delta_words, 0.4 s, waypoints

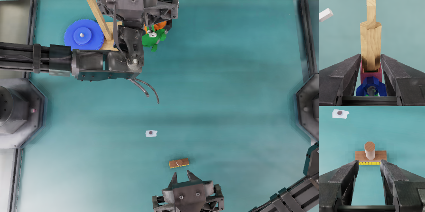R 24 693 -17, -13 70 70, 98 1 18, 25. L -54 466 389, 10 -2 99, 99 -3 -10, 21. Camera 792, -4 97 22, 100 5 0

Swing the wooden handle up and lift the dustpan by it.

R right 0 open 1 L left 7 down 3 tipaway 1 ccw 4 tipleft 2 close 21
